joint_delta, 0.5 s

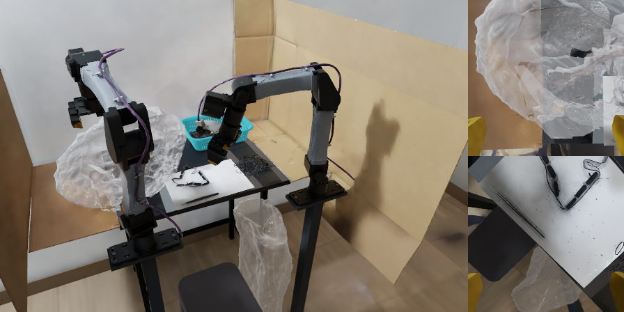R joints 70 91 82 -64 8 23, 136 8 175, 23 22 -95, 72 -69 1, 92. L joints 12 77 97 -82 7 10, 280 350 301, 47 -2 -88, 0 -100 2, 92. Camera -773 368 796, 77 -35 -54, -41 -91 0

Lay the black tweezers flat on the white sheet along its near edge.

done
